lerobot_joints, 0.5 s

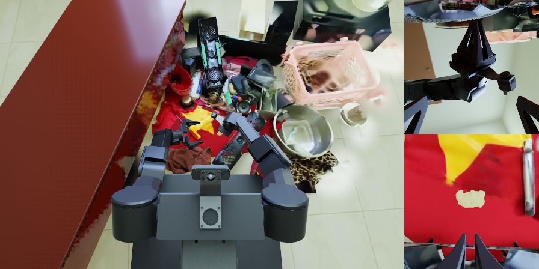R joints -33 12 46 -51 -22 28 63, 455 -114 78, 6 8 -100, 82 -57 1, 10. L joints 28 -3 -7 29 116 54 -77, 423 25 143, 16 -99 5, 99 16 3, 100. Camera -29 22 1368, 34 -1 -94, -1 -100 0
{"right_j1.pos": -33.0, "right_j2.pos": 11.9, "right_j3.pos": 45.6, "right_j4.pos": -51.1, "right_j5.pos": -21.9, "right_j6.pos": 27.9, "right_j7.pos": 63.1, "right_grip.pos": 10, "left_j1.pos": 28.2, "left_j2.pos": -2.8, "left_j3.pos": -6.8, "left_j4.pos": 29.5, "left_j5.pos": 116.0, "left_j6.pos": 54.5, "left_j7.pos": -76.8, "left_grip.pos": 100}

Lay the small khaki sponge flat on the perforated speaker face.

{"right_j1.pos": -33.1, "right_j2.pos": 11.1, "right_j3.pos": 44.4, "right_j4.pos": -51.8, "right_j5.pos": -22.5, "right_j6.pos": 26.8, "right_j7.pos": 63.0, "right_grip.pos": 9, "left_j1.pos": 28.2, "left_j2.pos": -2.8, "left_j3.pos": -6.8, "left_j4.pos": 29.5, "left_j5.pos": 116.0, "left_j6.pos": 54.5, "left_j7.pos": -76.8, "left_grip.pos": 100}
